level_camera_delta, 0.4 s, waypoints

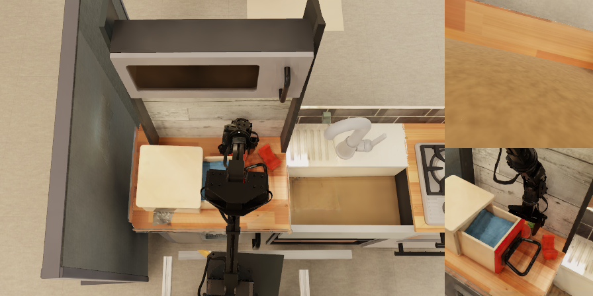R 19 1030 330, -3 100 -1, 98 3 21, 51. Camera 1062, -2 95 31, 100 2 0

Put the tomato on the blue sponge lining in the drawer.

R500510498498501501500
